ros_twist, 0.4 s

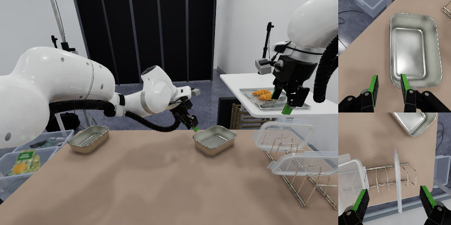R 521 -397 254, 20 9 -98, 98 -9 19, 90. L 667 -108 93, 20 -47 -86, -79 -60 14, 45. Camera -35 -45 502, 91 6 -42, 4 -100 -6

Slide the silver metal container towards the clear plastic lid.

right_twist: {linear: {x: 0.006, y: -0.019, z: 0.003}, angular: {x: -0.03, y: 0.01, z: 0.05}}
right_gripper: {position: 0.090}
left_twist: {linear: {x: 0.016, y: -0.025, z: -0.004}, angular: {x: -0.02, y: 0.02, z: -0.03}}
left_gripper: {position: 0.045}
